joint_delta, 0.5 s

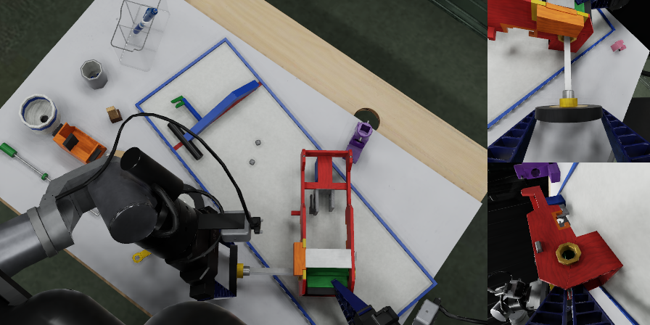R joints -27 -37 69 -48 0 -55 40, 297 -78 64, 37 88 -30, -28 -19 -94, 8. L joints 5 28 -22 -107 53 63 124, 217 75 60, 12 -62 -77, -77 -54 32, 84. Camera 146 -2 1197, 19 14 -97, 59 -81 0

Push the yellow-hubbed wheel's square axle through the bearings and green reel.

R500500500499500502500492 L475480490515483507484460
